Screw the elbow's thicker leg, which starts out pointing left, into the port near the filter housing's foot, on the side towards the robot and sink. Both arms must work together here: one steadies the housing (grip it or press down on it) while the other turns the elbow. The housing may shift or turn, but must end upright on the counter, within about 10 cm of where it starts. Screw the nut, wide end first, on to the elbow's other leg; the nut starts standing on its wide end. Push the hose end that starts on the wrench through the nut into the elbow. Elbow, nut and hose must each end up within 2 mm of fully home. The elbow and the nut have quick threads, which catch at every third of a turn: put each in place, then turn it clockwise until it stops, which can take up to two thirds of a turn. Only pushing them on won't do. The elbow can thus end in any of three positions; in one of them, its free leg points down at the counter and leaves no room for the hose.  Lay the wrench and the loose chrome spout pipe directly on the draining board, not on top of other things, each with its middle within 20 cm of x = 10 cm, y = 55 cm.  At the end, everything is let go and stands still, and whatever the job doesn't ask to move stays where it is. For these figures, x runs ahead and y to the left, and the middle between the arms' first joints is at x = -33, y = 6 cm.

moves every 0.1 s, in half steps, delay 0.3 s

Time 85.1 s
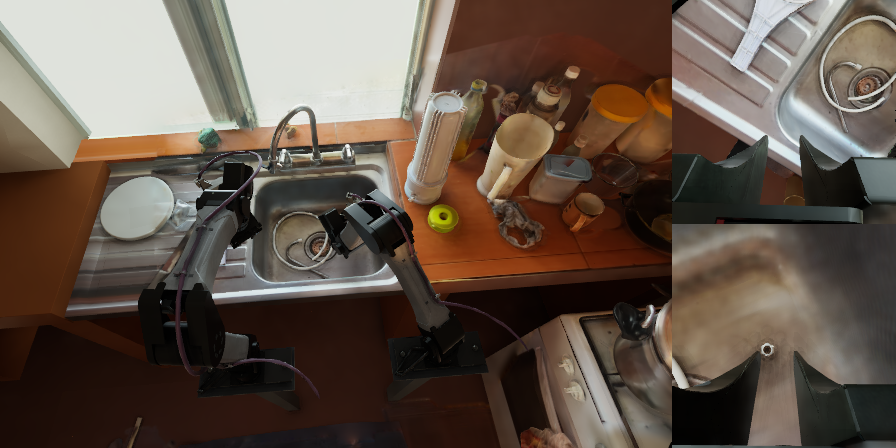C559 R510764401530561574593497464031 L434695356471589536578501562030

R485498523505498504500
R488498519
R488496517
R489496515
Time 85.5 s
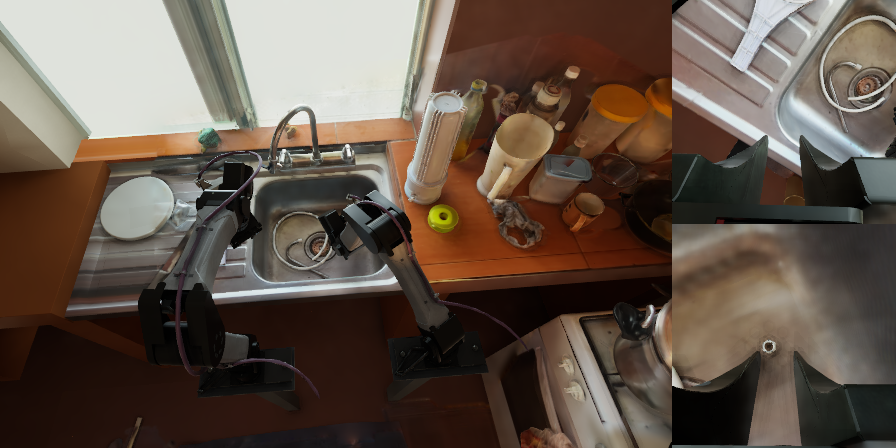C559 R510766401530560574593498464031 L434695356471589536578501562030

R489496515
R489496515
R490498512
R493498508
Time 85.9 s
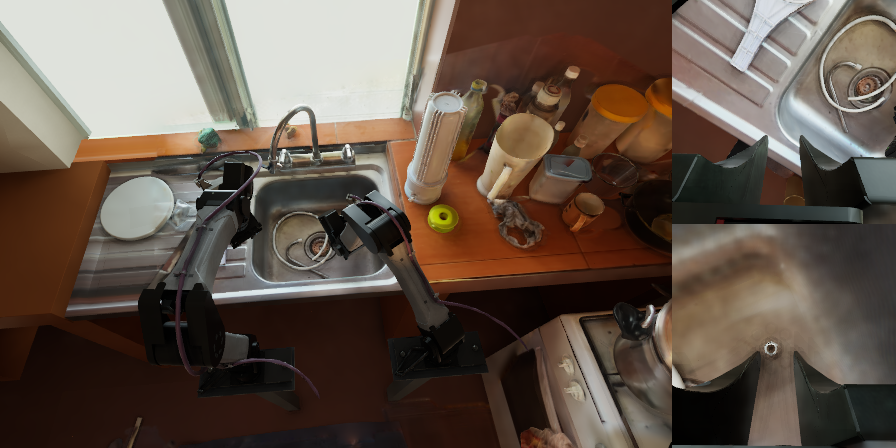C559 R510766402529560575593499464031 L434695356471589536578501562030

R494498505
R495498503
R496498501
R496498501
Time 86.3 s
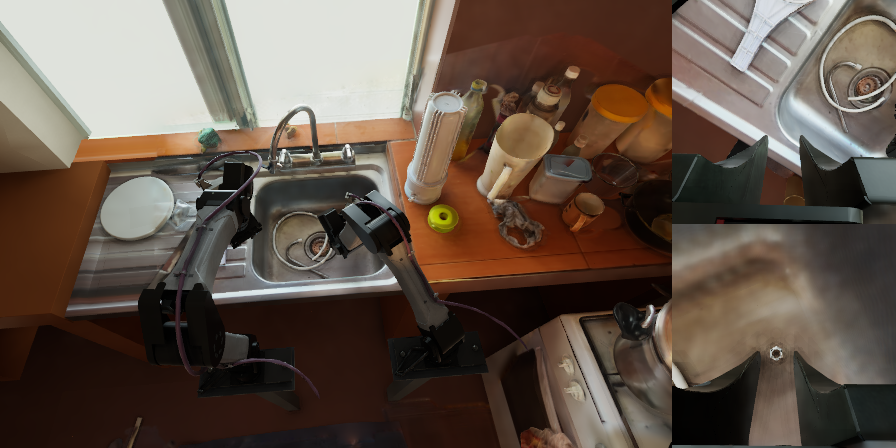C559 R509766403529559575593499465031 L434695356471589536578501562030

hold
hold
hold
hold
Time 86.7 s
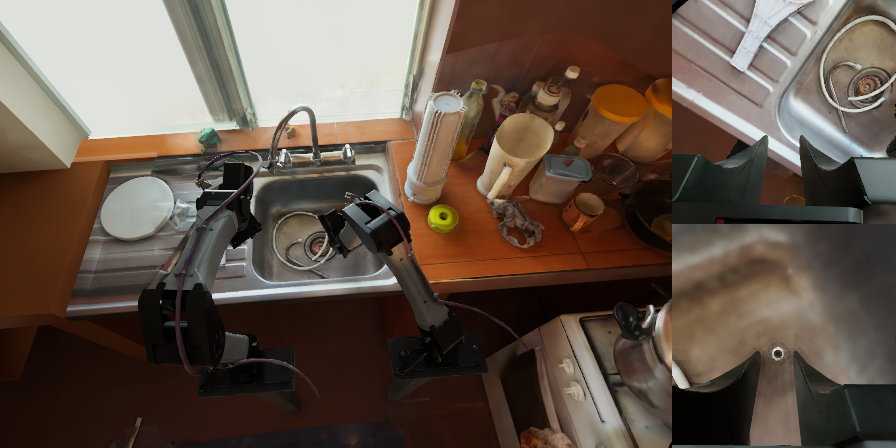C559 R509766403529560575594499465031 L434695356471589536578501562030

R503496505
R505494510
R505494510
R505496506
R501498502
R499500502
hold
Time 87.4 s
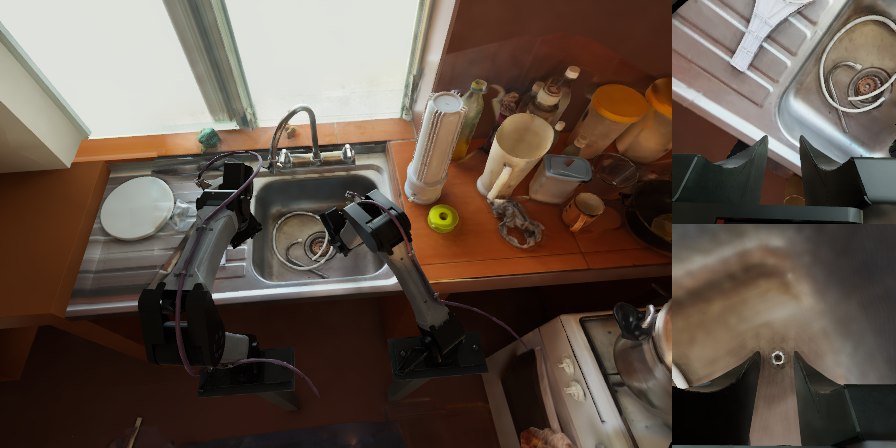C559 R509766404528560575594499465031 L434695356471589536578501562030

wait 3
R501502498500500500469
R501502498500500500469
R501502498500500500488
R501502498500500500489
R501502498500500500489
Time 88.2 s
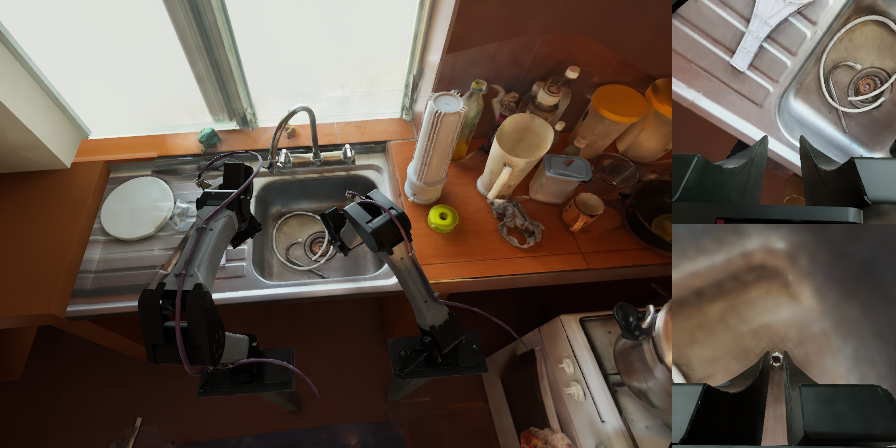C559 R509765405528560575594499465012 L434695356471589536578501562030

R501502498498500499489
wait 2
R499480498
R497458495
R500422485502496501490
R499386481509494505490
R503360470515488511490
R508354461519484512490
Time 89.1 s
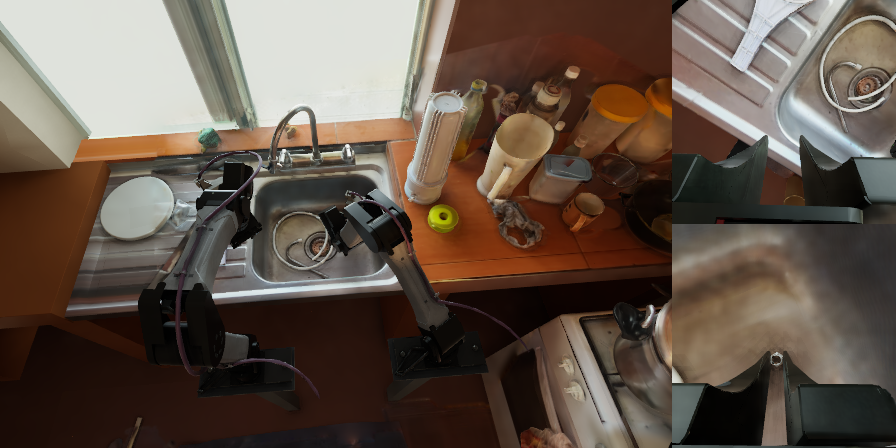C559 R510765403529561574594497465012 L434695356471589536578501562030

R516364448517480512490
R520374441515478511490
R519378439515476511490
R519378439515476511490
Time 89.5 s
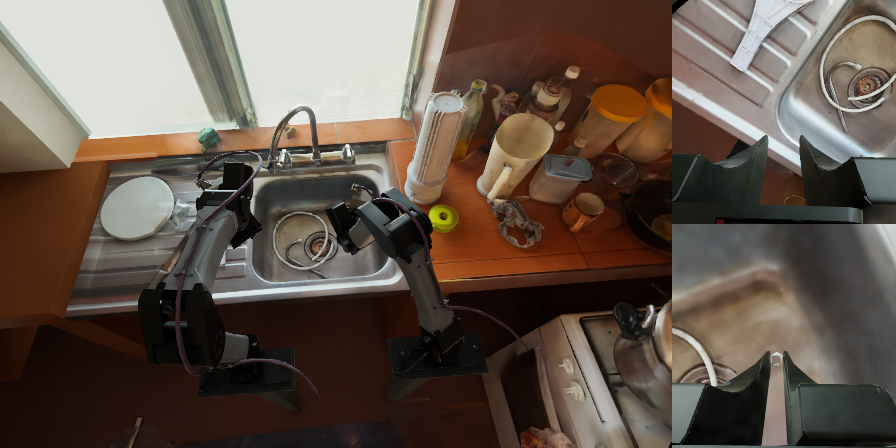C559 R512746399523557579595505470012 L434695356471589536578501562030

R519380439517476512490
R520382439517478512490
R528392444517478512490
R535402446515476511490
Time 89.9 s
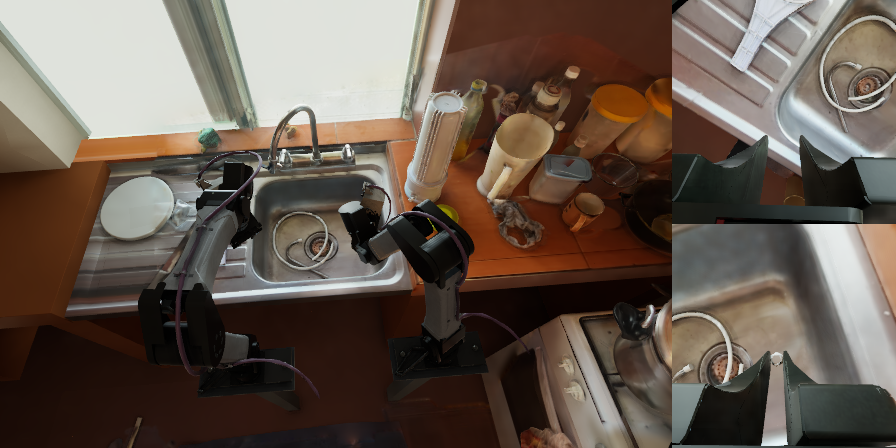C559 R516726389510550586597513481012 L434695356471589536578501562030

R553430457514476508490
R562452469514474508490
R545480476509476505490
R541492481507474504490
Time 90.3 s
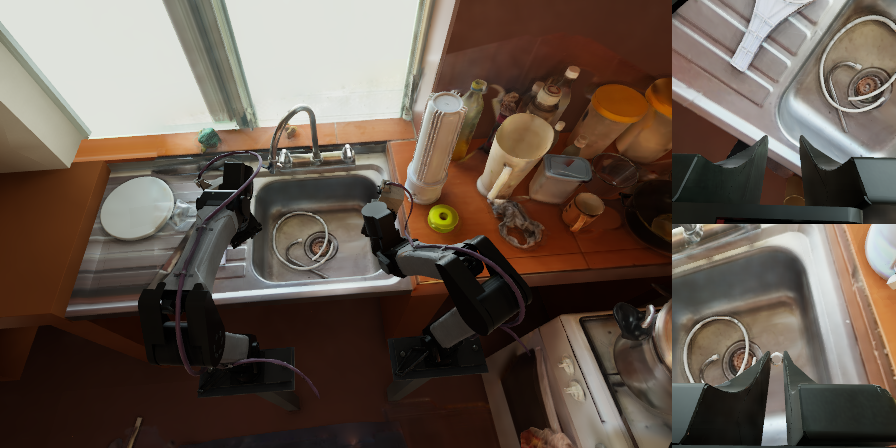C559 R522707382499541591597522491012 L434695356471589536578501562030

R548496487508472507490
R556498488510472507490
R554498487510470507490
R548498485510466507490
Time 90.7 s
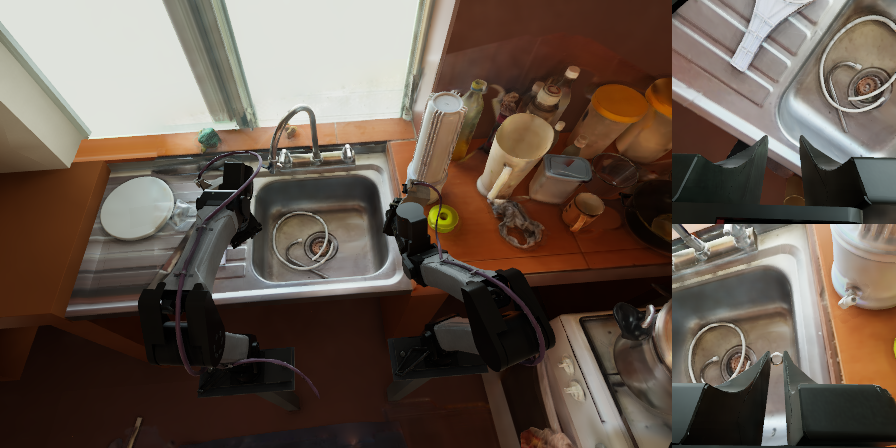C559 R534702381492534594596527498012 L434695356471589536578501562030

R541498487510466507490
R528506492508464507490
R512514495506466506490
R503510497505470506490
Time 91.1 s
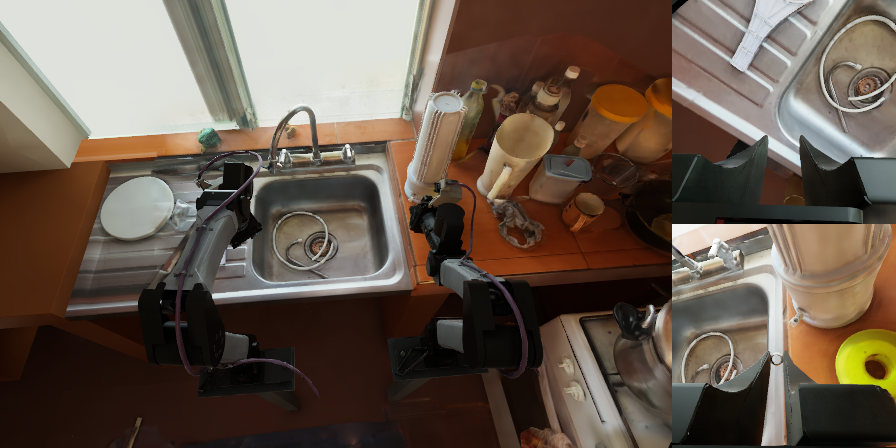C559 R550699383487527596595530504012 L434695356471589536578501562030

R486504506503476505490
R478494516506482502490
R480484525508486500490
R485486523506490500490
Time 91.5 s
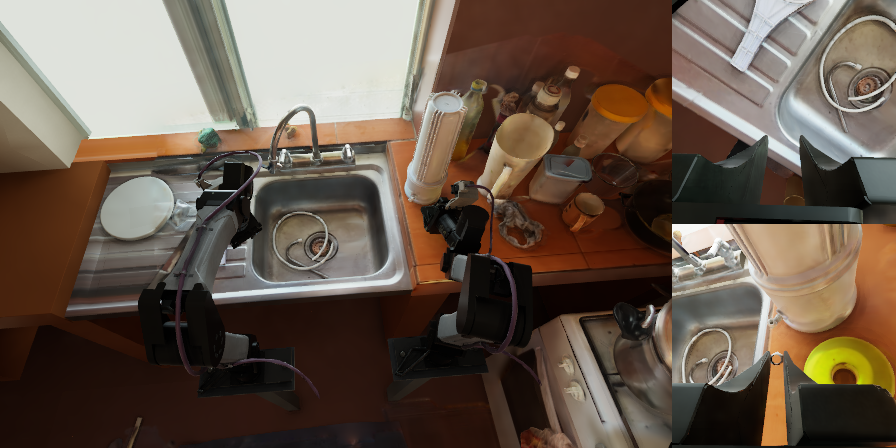C559 R556703384477525594593534514012 L434695356471589536578501562030

R484486518506492500490
R482486518506492500490
R482486519506494500490
R483488520504494499490
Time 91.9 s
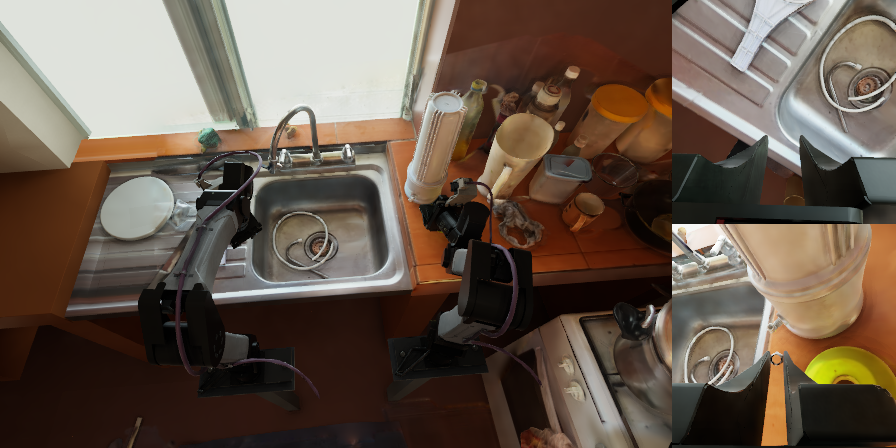C559 R556704387474524593592535517012 L434695356471589536578501562030

R485486516
R490484512
R491486508
R492488506
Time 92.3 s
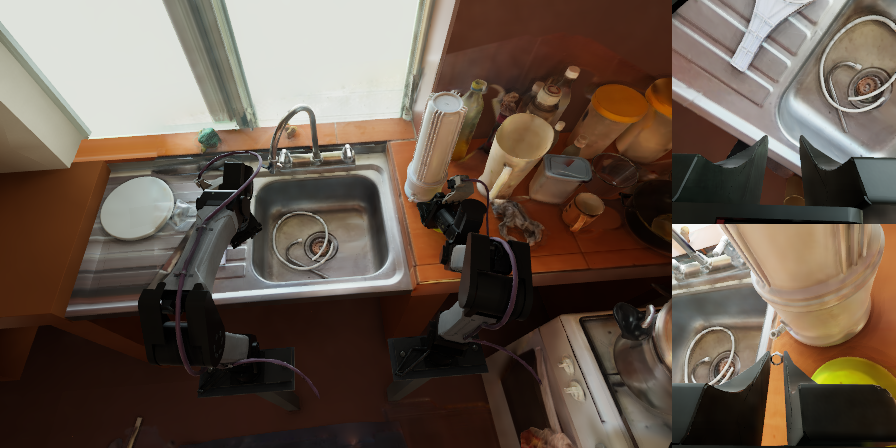C559 R554704389472523593592534519012 L434695356471589536578501562030

R493488504
R493488504
R494490505
R497490503
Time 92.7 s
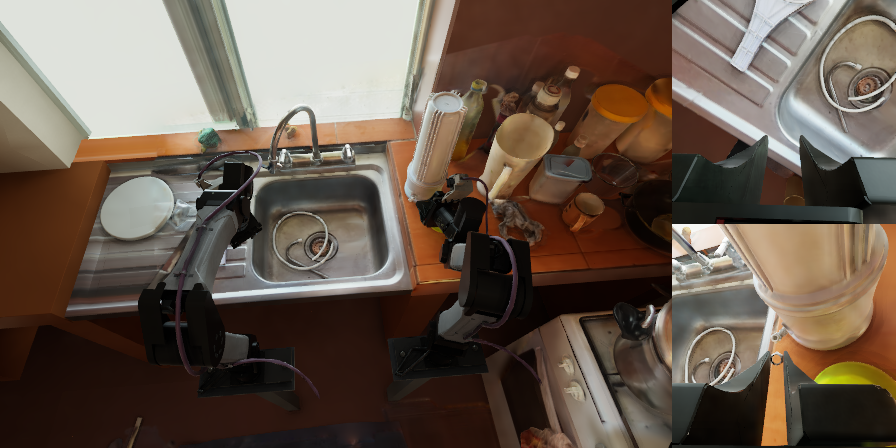C559 R554704390471523593592534520012 L434695356471589536578501562030

R499492502
R500494500
R500496500
R500496500
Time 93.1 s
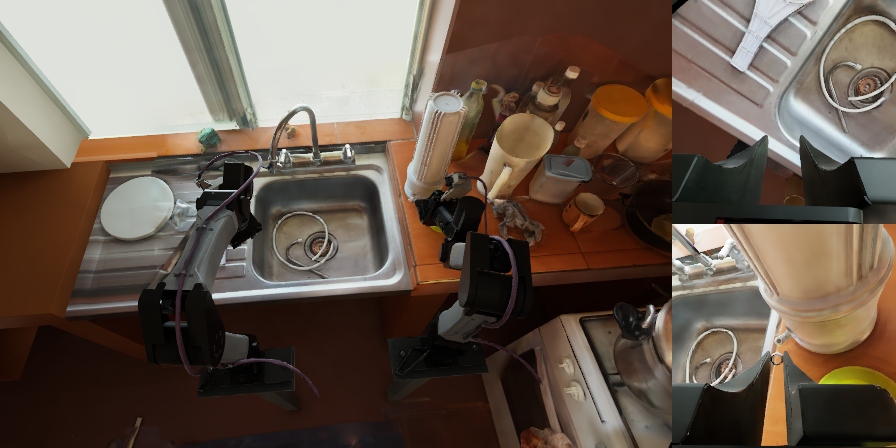C559 R553703390470522593592534521012 L434695356471589536578501562030

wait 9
R499498504
R499498510
R498496514
R500500515
R500506515
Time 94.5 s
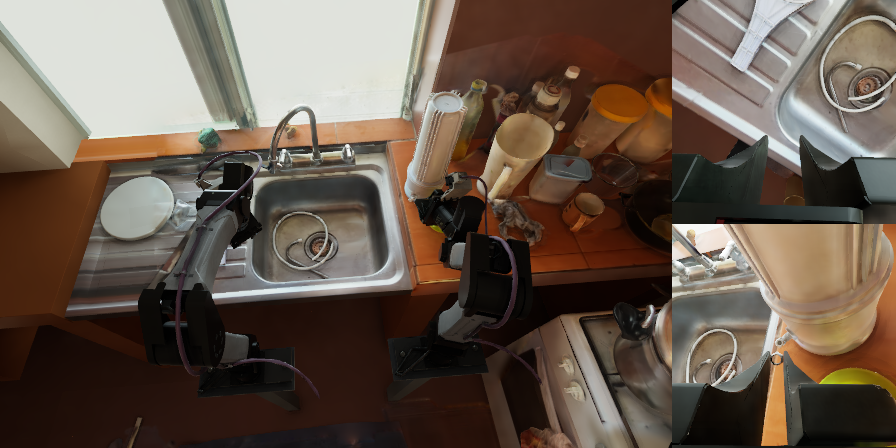C559 R553702391470522593592534522012 L434695356471589536578501562030

R500510515495504503490
R499516510495504503490
R501522504493504502490
R504522501493502502490
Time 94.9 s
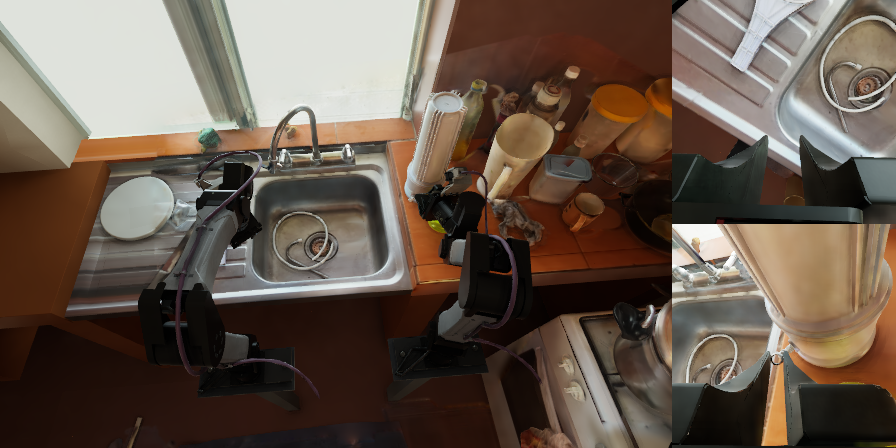C559 R552699393470519593592532523012 L434695356471589536578501562030

R504520501493502502490
R502520501493502502490
R502518501493502502490
R502516501
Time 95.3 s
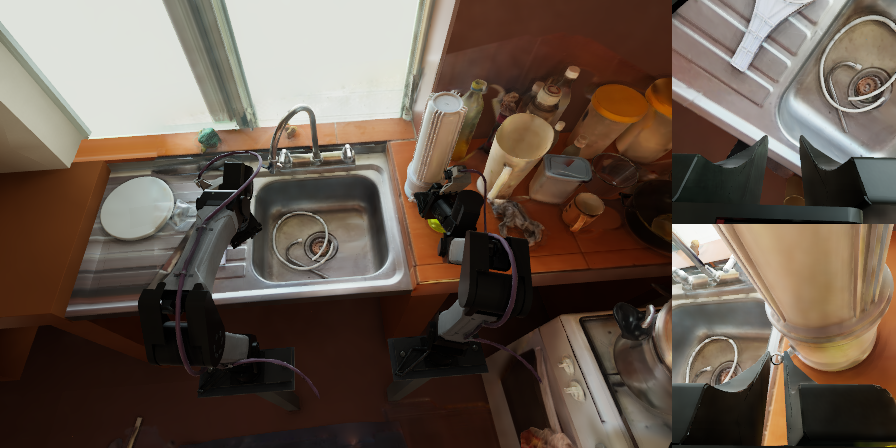C559 R552699394470519593592533522012 L434695356471589536578501562030

R502510501
R502506501
hold
hold
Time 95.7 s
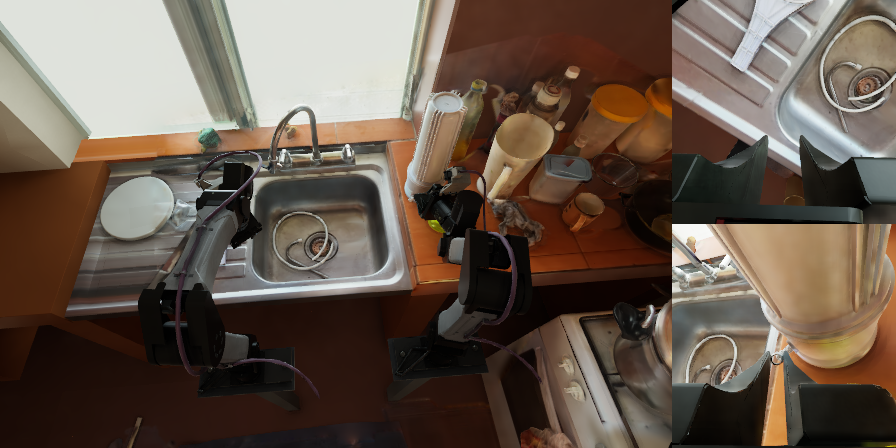C559 R552701394471521593592534521012 L434695356471589536578501562030

hold
R500502500
R499502502
R499502502
R498502501
R498502501
R497502503
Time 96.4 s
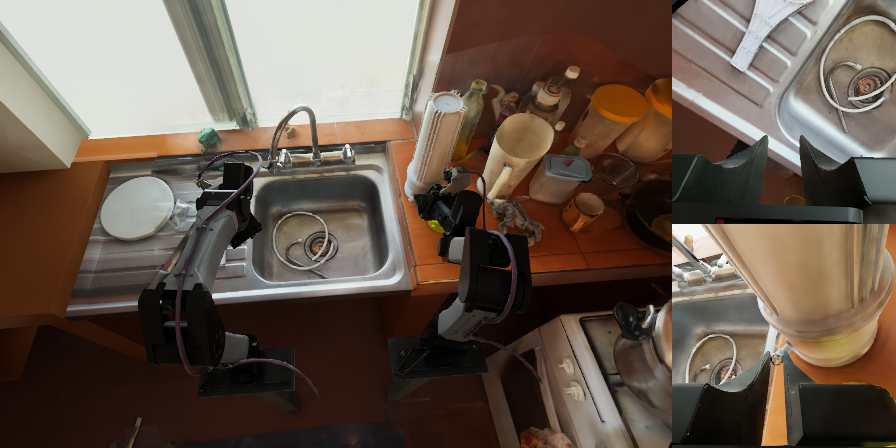C559 R552702394471522593592534520012 L434695356471589536578501562030

R497502503
R495500503
R495500503
R495500503
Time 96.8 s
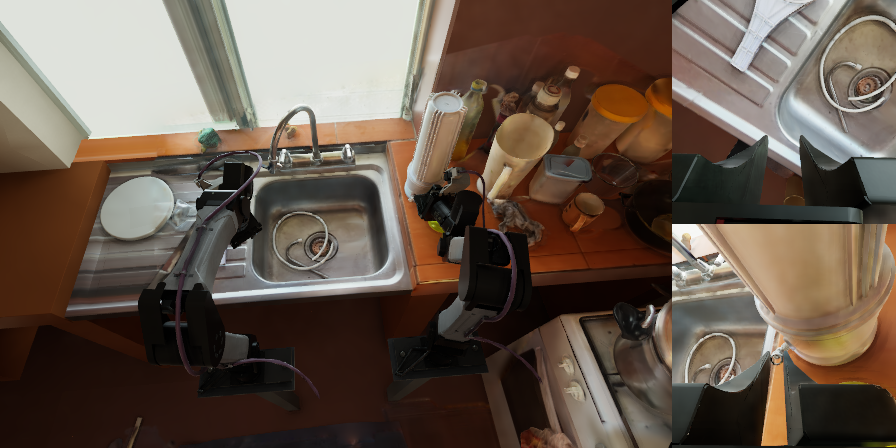C559 R552703394471523593592535520012 L434695356471589536578501562030

R495500503
R496500501
R495500503
R495502503
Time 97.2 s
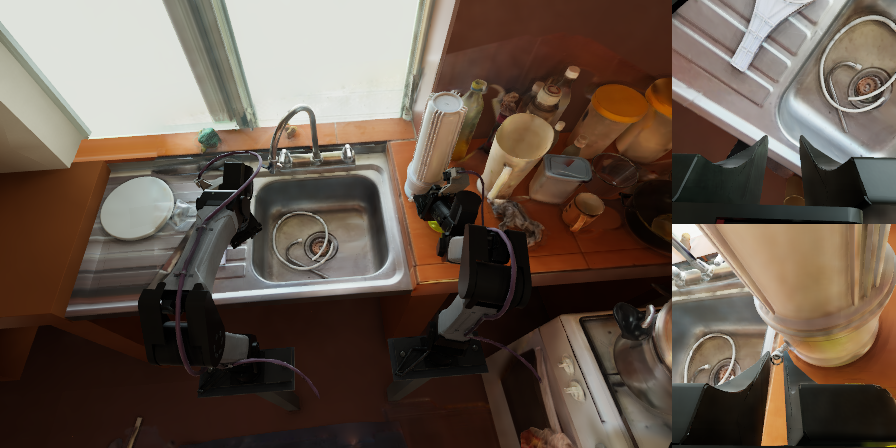C559 R552703395471523593592534520012 L434695356471589536578501562030

R495504503
R495506503
R495508503
R497508503
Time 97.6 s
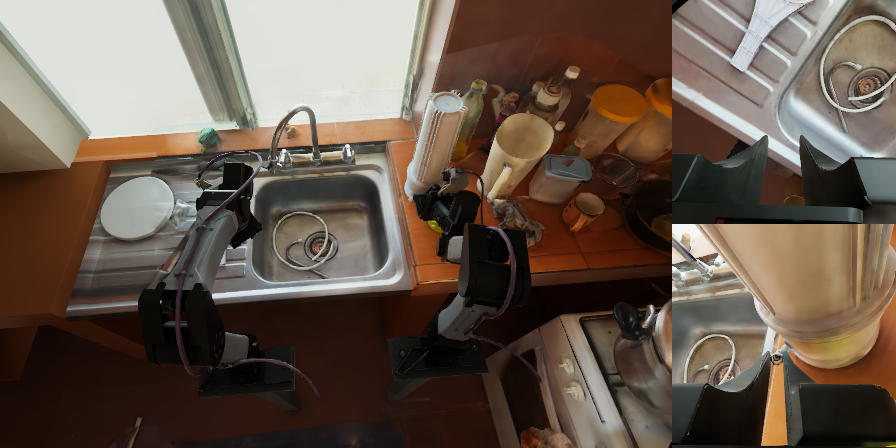C559 R552703395471522593592534520012 L434695356471589536578501562030

R498506501
hold
hold
hold
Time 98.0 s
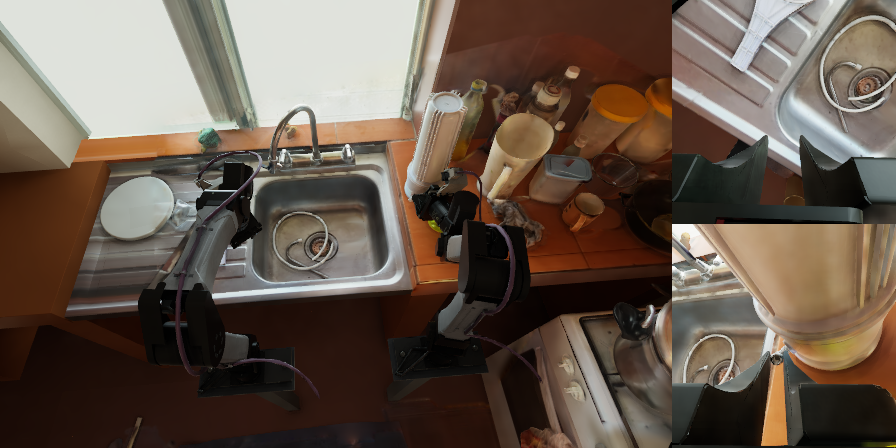C559 R552704396471522593592534520012 L434695356471589536578501562030

hold
R498504499
R498506501
R498506499
R500506500
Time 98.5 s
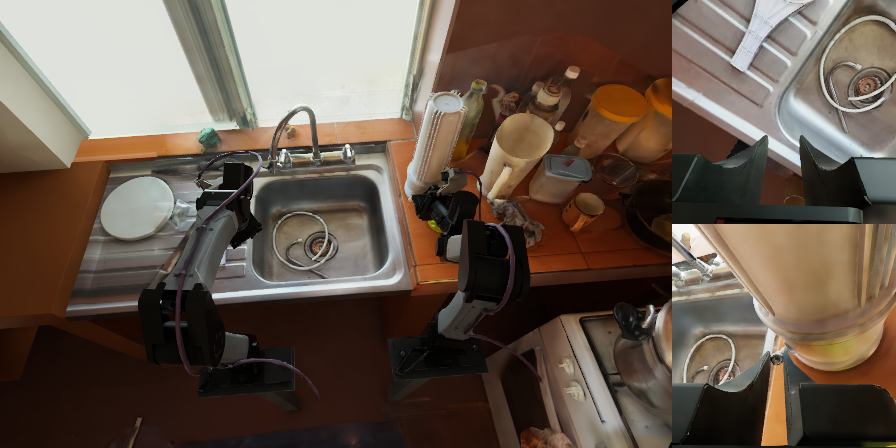C559 R551704396471522593592534521012 L434695356471589536578501562030

R501506498
R501506498
R501506498
R501506498
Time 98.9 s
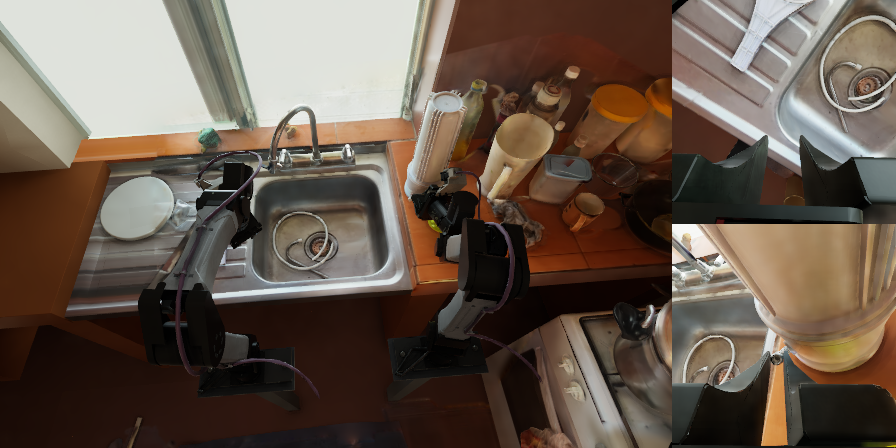C559 R551704396471521593592534521012 L434695356471589536578501562030

R501506498
R501506498
R501506498
R501504498
R501504498
R501504498
R501504498
R501504498
R501504498
R501504498
hold
R501504498
R501504498
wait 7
R501502498498502501490
R501500498498506501490
R501500498495512503490
R502500499493516504490
R503500497491522508490
R505502497488526511490
R505502497486532512490
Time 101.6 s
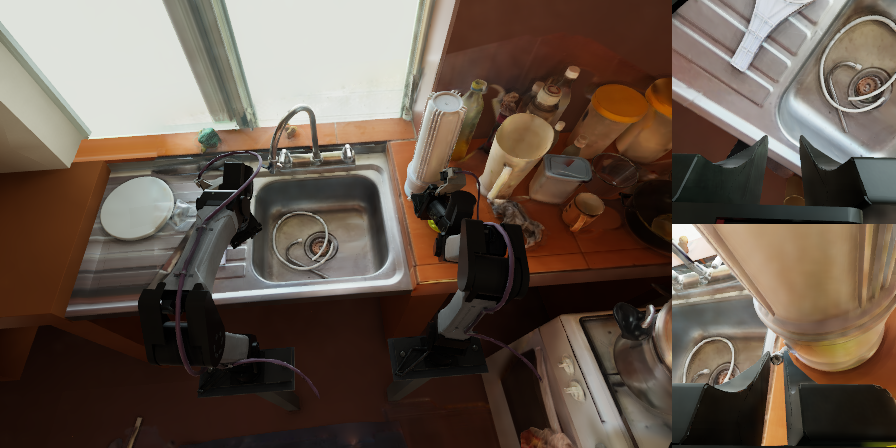C559 R551704396474522594592535518012 L434695356471589536578501562030

R505502497485534514490
R505500497487536515490
R504500499487536515490
R504500499485536514490
